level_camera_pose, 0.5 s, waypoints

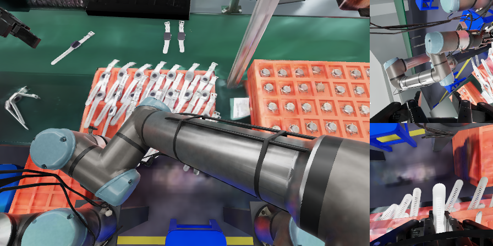R -228 631 165, 5 97 24, -98 0 18, 21. L -291 244 270, 79 33 -51, -6 87 48, 59. Camera 710, -1 92 39, 100 1 0
R443658291505597524402500518021 L427561318579533449494587548059

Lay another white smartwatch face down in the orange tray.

R443661291504598521402500518000 L427561318579533449495587548058
